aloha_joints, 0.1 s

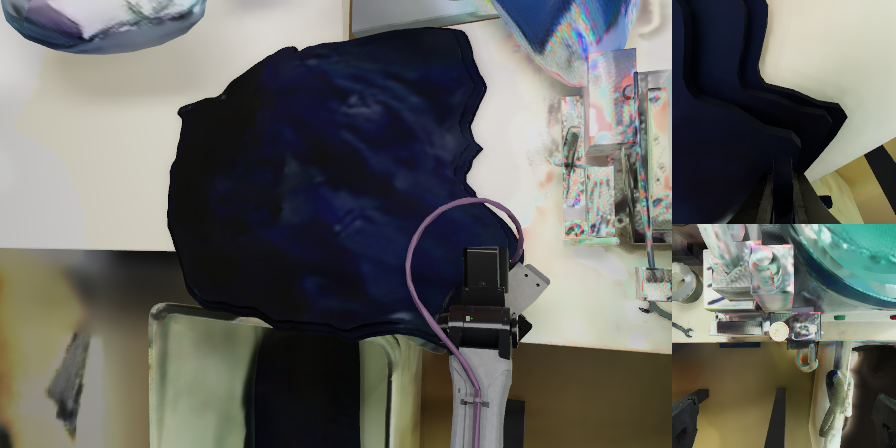R joints -12 74 91 -79 -7 -11, 271 -279 316, 48 1 -88, 0 -100 -1, 90. L joints 1 114 79 -55 -2 41, 360 253 54, -1 4 -100, -64 -76 -2, 9. Camera 440 191 875, 7 38 -92, 2 -93 -38
[0.015, 1.992, 1.376, -0.966, -0.036, 0.717, 0.10, -0.218, 1.285, 1.581, -1.386, -0.114, -0.185, 1.00]

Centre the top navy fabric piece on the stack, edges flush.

[0.013, 1.985, 1.355, -0.980, -0.027, 0.726, 0.00, -0.218, 1.285, 1.581, -1.386, -0.114, -0.185, 1.00]
